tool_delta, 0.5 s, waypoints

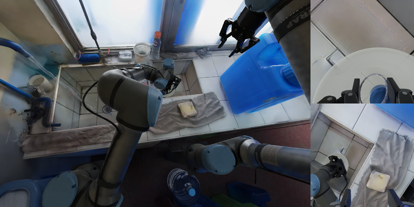R 332 366 407, 0 100 0, 61 0 -79, 55. L 182 896 491, 18 98 -10, -56 1 -83, 41. Camera 1060, 8 92 38, 100 -8 0

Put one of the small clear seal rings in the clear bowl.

R500500500500500500499 L498499509500500499466
